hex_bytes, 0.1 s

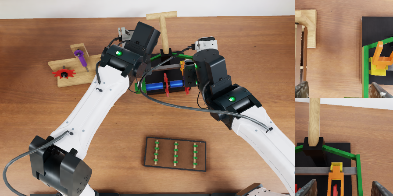R 131 639 372, -9 58 81, 99 1 11, 46. L -61 664 381, -10 85 52, 99 4 12, 52. Camera 881, -2 93 37, 100 2 0

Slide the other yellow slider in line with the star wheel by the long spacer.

7D48967AB7FD7D08007EB84786B81A7FF7A77F9741
